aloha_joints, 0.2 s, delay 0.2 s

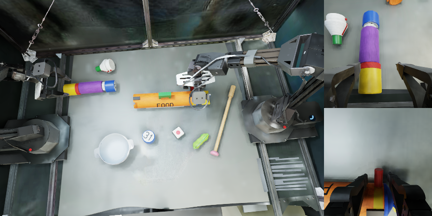R joints -29 8 29 -2 51 -116, 172 -170 40, 3 0 -100, -1 -100 0, 35. L joints 100 -16 58 -48 66 127, 196 357 97, -1 -70 -72, -100 2 -1, 60. Camera -181 -17 835, 32 -1 -95, -9 -100 -1
[1.738, -0.278, 1.008, -0.834, 1.150, 2.225, 0.98, -0.506, 0.142, 0.514, -0.027, 0.888, -2.026, 0.57]

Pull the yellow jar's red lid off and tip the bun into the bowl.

[1.937, -0.154, 0.951, -0.776, 1.200, 2.379, 1.00, -0.506, 0.142, 0.514, -0.027, 0.888, -2.026, 0.58]
